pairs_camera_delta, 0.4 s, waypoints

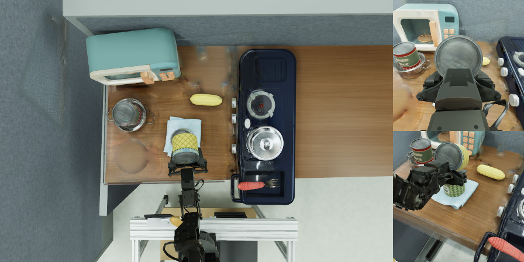R -25 57 644, -8 -92 38, 100 -10 -3, 51. Camera 748, -2 2 -100

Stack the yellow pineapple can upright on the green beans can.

position x=-4 y=+12 z=+8 rotation rx=-3.5 ry=+0.3 rz=+0.2 grip=-1
